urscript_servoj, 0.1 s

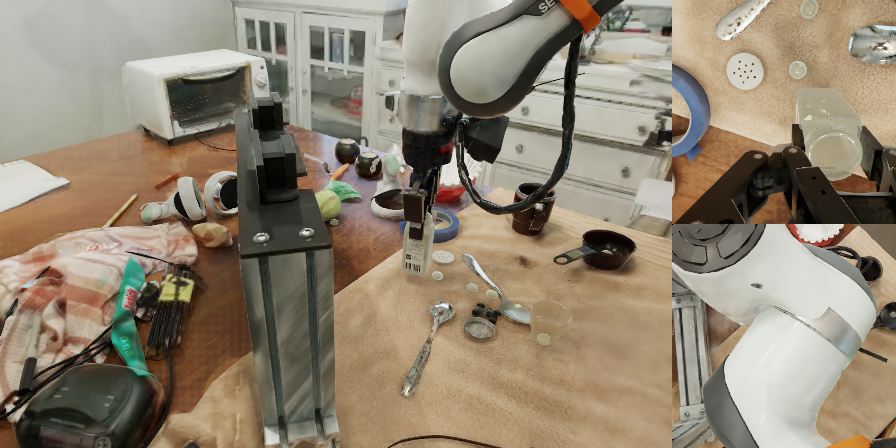R joints -7 18 4 -118 -4 136 -8, 585 -36 108, -1 -2 -100, -12 99 -2, 42. Camera 391 552 474, 44 -74 -51, -86 -51 0
servoj([-0.1234, 0.3223, 0.0684, -2.0620, -0.0675, 2.3665, -0.1347])
rq_move(134)

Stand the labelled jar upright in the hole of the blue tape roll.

servoj([-0.1978, 0.3008, 0.0245, -1.9871, -0.0299, 2.2855, -0.2021])
rq_move(250)
